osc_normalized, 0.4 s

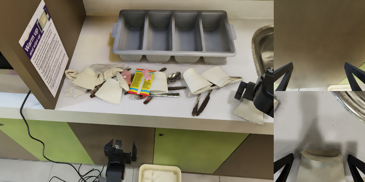R 458 -289 910, 23 -10 -97, -41 -91 0, 99. L 368 219 643, 93 -4 -37, -4 -100 0, 99. Camera -15 80 1650, 56 8 -83, 9 -100 -4

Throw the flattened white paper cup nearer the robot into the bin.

[0.000, 0.000, 0.000, 0.000, 0.000, 0.000, -0.17, 0.000, 0.000, 0.000, 0.000, 0.000, 0.000, -0.98]
